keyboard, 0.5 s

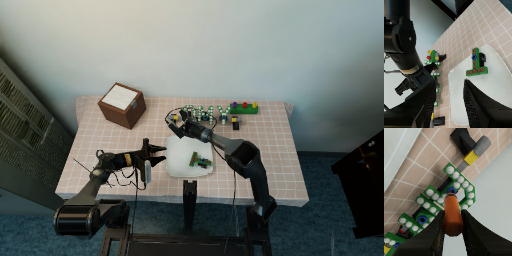R 9 889 628, -2 69 72, -68 -54 50, 20. L -105 811 397, 87 32 37, -1 77 -64, 34. Camera 1019, 2 84 54, 100 -2 0

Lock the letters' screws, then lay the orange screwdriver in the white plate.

R> d1 x20
